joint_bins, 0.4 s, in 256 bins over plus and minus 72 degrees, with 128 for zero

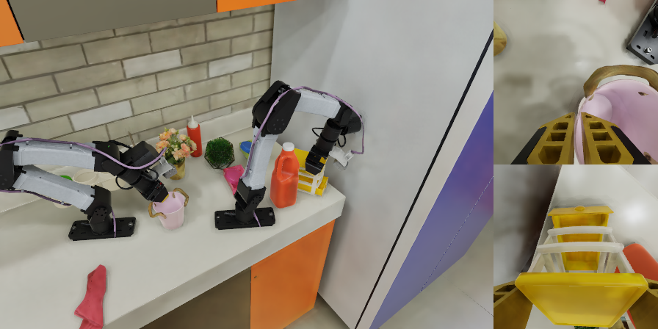R joints -67 103 80 -73 -11 54, 147 -498 108, 15 16 -98, -84 54 -4, 91. L joints -77 44 25 -40 -5 -22, 60 32 81, 20 -48 -85, -82 -56 13, 6. Camera -742 -157 848, 77 -8 -63, -10 -99 1

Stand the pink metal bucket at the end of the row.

138 126 137 119 131 126 188 136 124 139 110 132 134 0
